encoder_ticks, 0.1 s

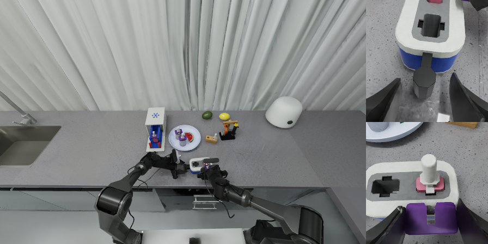R joints 55 77 -49 -51 45 84, 277 -93 86, 70 7 -71, 7 -100 -3, 49. L joints -17 97 -59 -66 51 105, 310 40 42, 13 -75 -65, -99 -16 -1, 50. Camera -64 31 822, 69 0 -73, -2 -100 -2
2676,2925,1485,1463,2558,3001,49,1860,3152,1374,1298,2632,3239,50

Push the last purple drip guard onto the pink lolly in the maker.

2676,2925,1485,1463,2558,3001,7,1848,3166,1373,1273,2618,3249,50
